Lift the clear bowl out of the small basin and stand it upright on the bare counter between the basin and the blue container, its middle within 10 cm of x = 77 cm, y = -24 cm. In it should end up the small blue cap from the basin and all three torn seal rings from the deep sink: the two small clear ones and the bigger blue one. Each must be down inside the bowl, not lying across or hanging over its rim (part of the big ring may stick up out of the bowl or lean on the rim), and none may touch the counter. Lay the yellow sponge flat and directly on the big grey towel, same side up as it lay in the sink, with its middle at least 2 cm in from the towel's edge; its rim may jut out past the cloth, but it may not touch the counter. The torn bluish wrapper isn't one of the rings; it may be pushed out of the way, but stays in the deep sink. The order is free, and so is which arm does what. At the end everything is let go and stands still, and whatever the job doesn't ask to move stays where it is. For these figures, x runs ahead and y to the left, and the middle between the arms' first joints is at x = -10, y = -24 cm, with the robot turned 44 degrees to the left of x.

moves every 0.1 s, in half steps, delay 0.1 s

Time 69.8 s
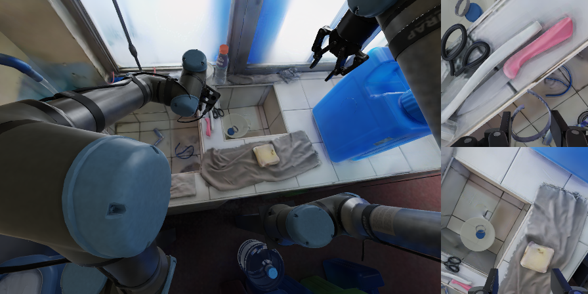C567 R581594352500600500561500421055 L494676369500600508453507412041

L744500557514488486490
L684502530510492489490
L590502509505496495490
L524502501
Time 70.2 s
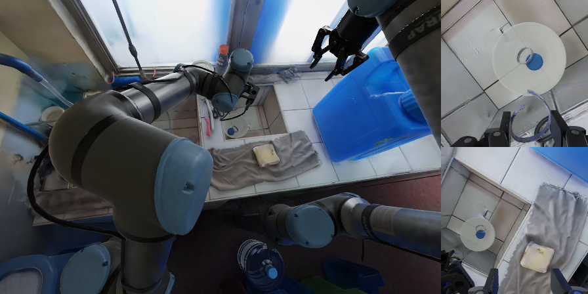C567 R581594352500600500561500421055 L528676377505599515459516410041

hold
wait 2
L509530507500496500490
L527606522501486496490
L546702533501472494490
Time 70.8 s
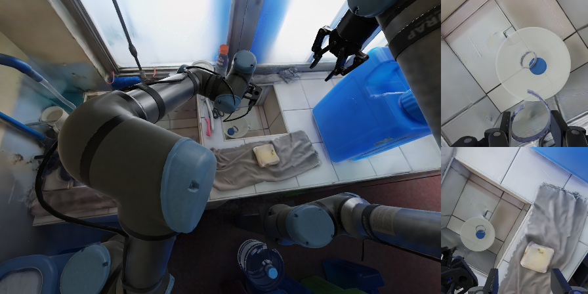C567 R581594352500600500561500421055 L529682378505599516462517409041

L553764528499464490490
L543760510499464490490
L527690498499474492490
L513592494500488498490
